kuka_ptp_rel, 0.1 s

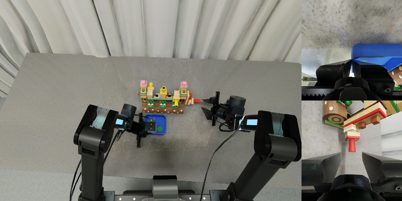R joints -10 118 47 22 -35 84, 433 -224 93, 63 48 -61, 71 -4 70, 41. L joints -16 128 55 -6 39 74, 306 50 24, -4 -64 -77, 100 -6 1, 3. Camera 55 30 936, 43 1 -90, -1 -100 -2

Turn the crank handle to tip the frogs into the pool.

R: GRIP(41.6)
L: PTP_REL {A1 0.05, A2 0.28, A3 0.21, A4 0.01, A5 0.05, A6 0.05}
L: GRIP(0.0)
